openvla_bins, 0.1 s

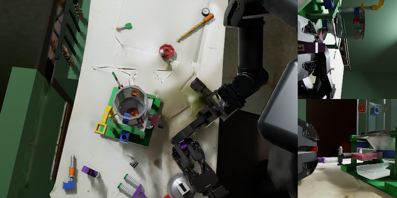R 89 139 1047, -80 58 -16, 0 27 96, 11. L 107 148 1031, -49 -83 26, 87 -47 14, 20. Camera 1105, 0 -30 -96

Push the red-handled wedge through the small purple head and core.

129 129 128 128 129 128 0 128 128 129 128 128 128 19
